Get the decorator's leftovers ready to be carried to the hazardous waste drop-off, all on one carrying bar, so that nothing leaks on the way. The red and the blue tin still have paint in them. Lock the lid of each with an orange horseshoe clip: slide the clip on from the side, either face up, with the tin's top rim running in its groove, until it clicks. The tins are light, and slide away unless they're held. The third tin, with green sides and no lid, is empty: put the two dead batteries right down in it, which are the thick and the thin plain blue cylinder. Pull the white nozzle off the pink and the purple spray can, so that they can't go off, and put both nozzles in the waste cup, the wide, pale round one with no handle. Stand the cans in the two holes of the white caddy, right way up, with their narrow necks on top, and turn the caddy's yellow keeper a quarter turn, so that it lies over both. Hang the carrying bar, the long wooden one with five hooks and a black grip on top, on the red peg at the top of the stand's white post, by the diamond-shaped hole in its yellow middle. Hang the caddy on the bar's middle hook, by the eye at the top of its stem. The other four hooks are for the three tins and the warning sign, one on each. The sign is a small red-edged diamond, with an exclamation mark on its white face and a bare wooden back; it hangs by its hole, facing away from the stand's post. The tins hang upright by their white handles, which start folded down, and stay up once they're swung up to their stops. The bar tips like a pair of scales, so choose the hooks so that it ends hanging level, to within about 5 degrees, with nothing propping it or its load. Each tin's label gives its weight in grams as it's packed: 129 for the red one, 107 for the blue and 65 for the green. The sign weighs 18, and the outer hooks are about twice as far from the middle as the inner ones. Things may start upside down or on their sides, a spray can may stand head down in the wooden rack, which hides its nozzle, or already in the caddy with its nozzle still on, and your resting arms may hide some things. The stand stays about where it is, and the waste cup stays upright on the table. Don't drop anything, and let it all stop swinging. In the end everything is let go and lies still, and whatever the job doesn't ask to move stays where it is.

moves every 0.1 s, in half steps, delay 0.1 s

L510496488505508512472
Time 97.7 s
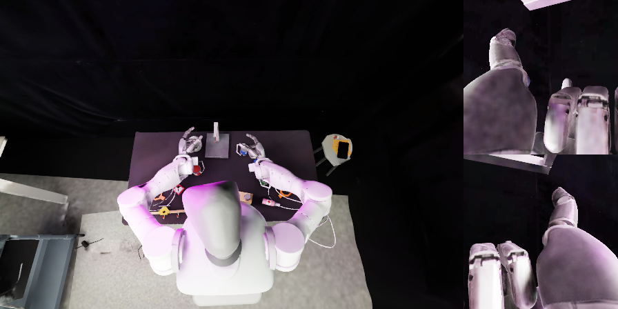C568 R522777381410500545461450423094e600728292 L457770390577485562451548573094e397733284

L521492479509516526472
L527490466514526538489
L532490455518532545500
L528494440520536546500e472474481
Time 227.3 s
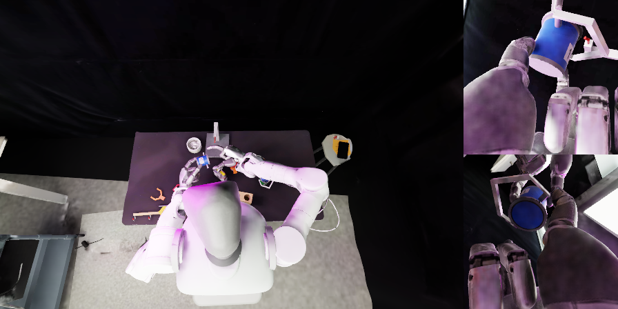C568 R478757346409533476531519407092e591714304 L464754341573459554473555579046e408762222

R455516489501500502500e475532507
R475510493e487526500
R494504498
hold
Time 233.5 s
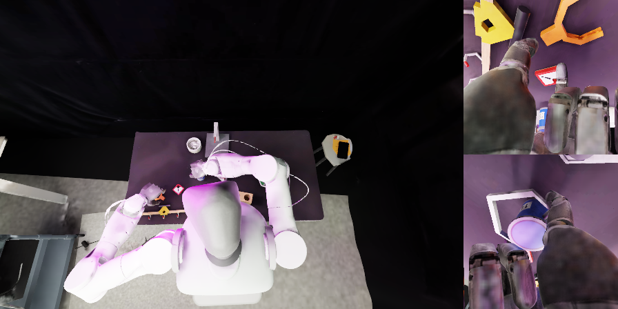C568 R460795341498594534600501504079e544699316 L403802305500600500527500596038e379715215

hold
R500518500
R500536500502502499490
R499530498
R500518500e513532500
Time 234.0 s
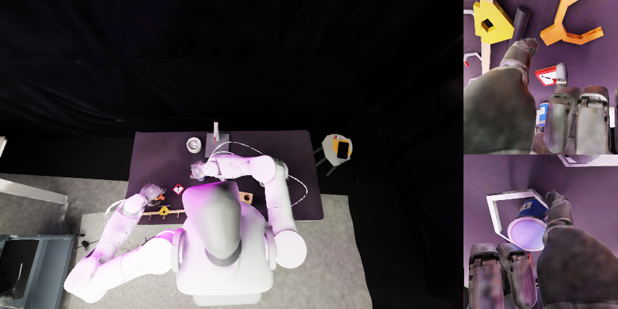C568 R460800341499594535600500503079e544703315 L403801305500600500527500596038e379715215

R499512502e518536501
R502514501
R500506500
hold
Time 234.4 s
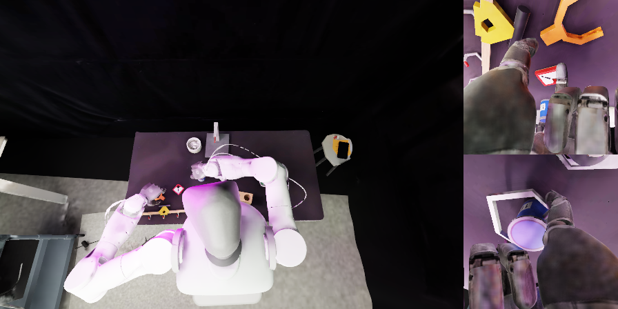C568 R460802342498594535600500503079e546707315 L403801305500600500527500596038e379715215

hold
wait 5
R501502498500500500519
R501502498500500500519
R501502498500500500517
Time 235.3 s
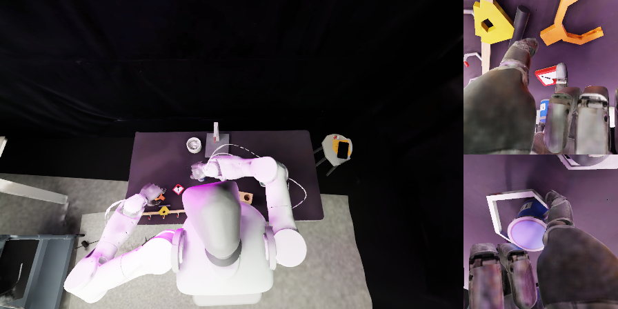C568 R460802341499594535600500503090e546707315 L403801305500600500527500596038e379715215

hold
hold
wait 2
R500474494
R500450485
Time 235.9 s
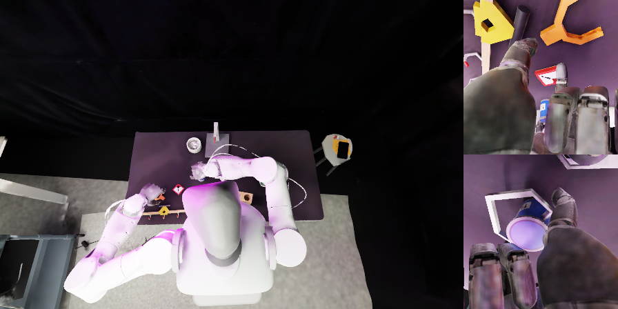C568 R460801340499594535600500504092e546705316 L403801305500600500527500596038e379715215

R500446487
R501454490
R499474496e518498501
R500492500e512510502
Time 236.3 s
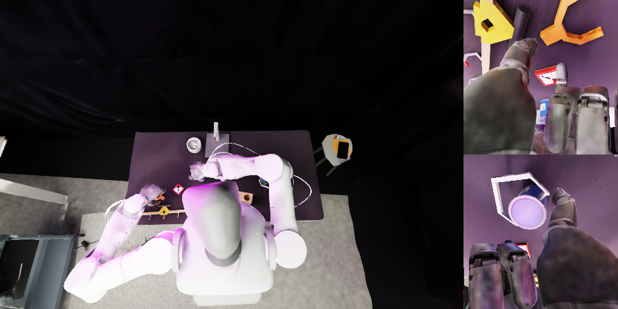C568 R460791338498593536600500503092e549700316 L403801305500600500527500596038e379715215

hold
hold
hold
L500520500500500500493
L500538500500498500493
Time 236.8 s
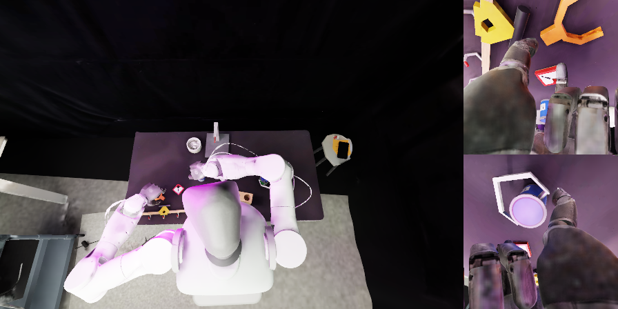C568 R460792338499594535600500503092e550701316 L403803305500600500527500596036e379715216

L499534502
L501526502
L501520502
L500514500
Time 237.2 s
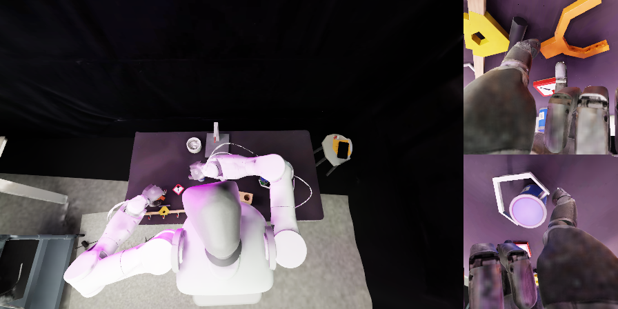C568 R460792338499594535600500503092e550701316 L403809305500600500526500597032e377715221

L500510500
L500510500e494490519
L499506502e495490517
hold
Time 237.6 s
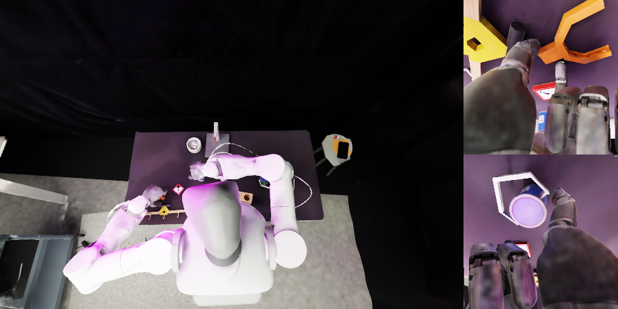C568 R460792338499594535600500503092e550701316 L403811305500600500526500597032e376714224

hold
hold
L500500500500500500469
L500500500500500500469
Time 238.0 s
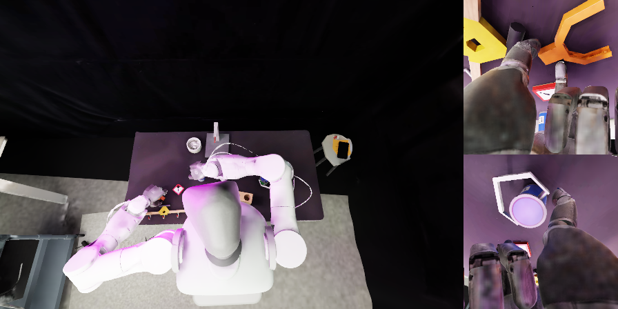C568 R460792338499594535600500503092e550701316 L403811305500600500526500597017e376713224

L500500500500500500486
L500500500500500500486
L500500500500500500486
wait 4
R497498503490512505460 L502472501
R495498509480522511460 L502446501
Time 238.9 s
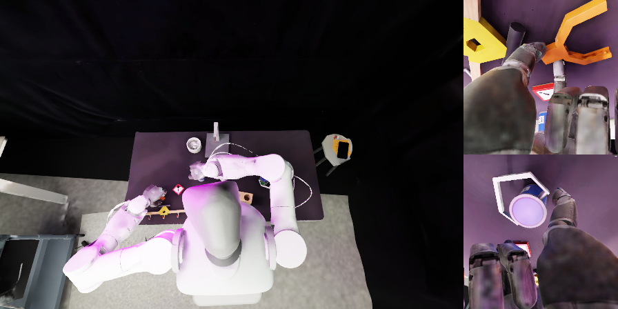C568 R460791339498595530600503497061e552703316 L404807305500600500526500596017e377714221

R495498515473532515460 L514450502504500487490
R493498517465540519460 L528464504510500474490
R496500520459542519463 L543470509516502459490
R498502520457540518487 L555474510520502447490
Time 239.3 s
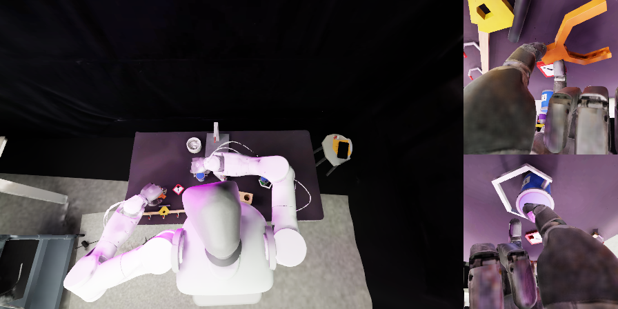C568 R459791342491599509595511471000e555709315 L410800306519598507526488596017e378715217

R499506518454536520500 L563474513521502444490
R499508518453536519500 L567472514523504442490
R496516520456530516500 L583472514525516451490
R492524519460524515500 L597472517524528461490
